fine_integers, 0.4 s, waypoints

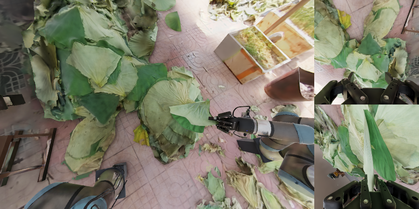R 260 -72 336, 34 75 -57, -75 -15 -65, 23. L 376 605 615, 49 -1 -87, 3 100 1, 88. Camera 261 283 826, 27 -12 -96, -16 -98 8
25952,-7210,33643,-18610,11309,1336,2253,37556,60471,61483,435,26264,-21,8759

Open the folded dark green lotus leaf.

24902,-7448,32443,-18637,10746,751,2203,37556,60472,61486,434,26264,-21,8760
